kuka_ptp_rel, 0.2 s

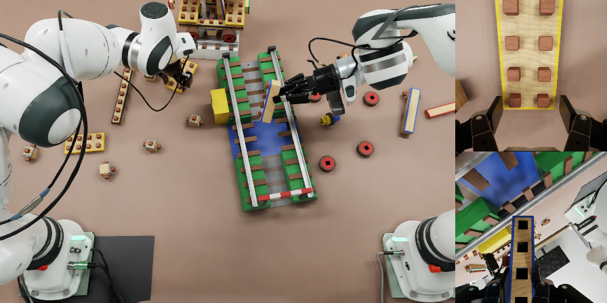R joints 8 14 16 -135 90 118 67, 400 -115 181, -15 92 -35, -85 6 52, 32. L joints -47 34 16 -111 -14 143 1, 535 212 26, 0 0 -100, -40 -92 0, 68. Camera -93 19 1035, 35 1 -94, 0 -100 -1

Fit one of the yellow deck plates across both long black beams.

R: GRIP(0.1)
L: PTP_REL {A1 0.26, A2 -0.01, A3 -0.22, A4 0.05, A5 0.21, A6 -0.02, A7 -0.10}
L: GRIP(68.8)
